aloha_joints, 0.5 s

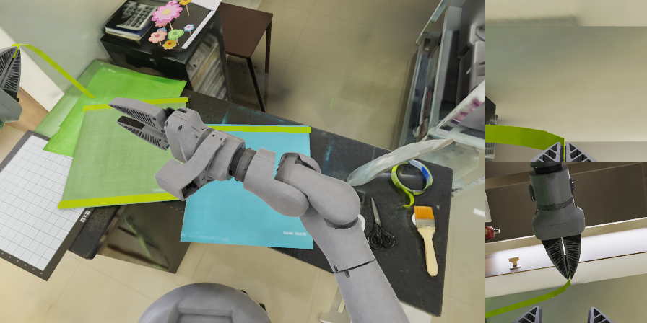R joints -28 -38 -26 -90 -29 43 16, 583 49 311, 41 91 0, 16 -7 98, 35. L joints 14 69 60 -114 -168 -45 -18, 750 341 306, 100 6 0, 0 0 100, 1. Camera 289 -203 707, 45 6 -89, 4 -100 -5
[0.241, 1.200, 1.056, -1.985, -2.938, -0.788, -0.321, 0.01, -0.490, -0.666, -0.459, -1.578, -0.500, 0.748, 0.288, 0.29]

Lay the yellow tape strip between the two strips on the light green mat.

[0.323, 1.138, 0.933, -1.933, -2.839, -0.773, -0.234, 0.00, -0.496, -0.672, -0.453, -1.577, -0.498, 0.750, 0.282, 0.31]
